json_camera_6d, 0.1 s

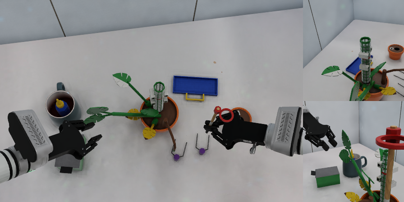R 134 58 909, -87 -13 48, 31 -89 34, 5. L -134 71 878, 65 -23 72, 53 81 -23, 27. Camera 1030, 0 -35 -94
{"right": {"position": [0.134, 0.058, 0.909], "rotation": [-0.382, -0.442, -0.812, 0.314, -0.888, 0.336], "gripper": 0.005}, "left": {"position": [-0.134, 0.071, 0.878], "rotation": [0.537, -0.534, -0.653, 0.534, 0.814, -0.227], "gripper": 0.027}}

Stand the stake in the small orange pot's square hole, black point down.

{"right": {"position": [0.142, 0.055, 0.916], "rotation": [-0.372, -0.465, -0.803, 0.376, -0.867, 0.327], "gripper": 0.000}, "left": {"position": [-0.151, 0.067, 0.888], "rotation": [0.541, -0.563, -0.625, 0.579, 0.788, -0.210], "gripper": 0.029}}
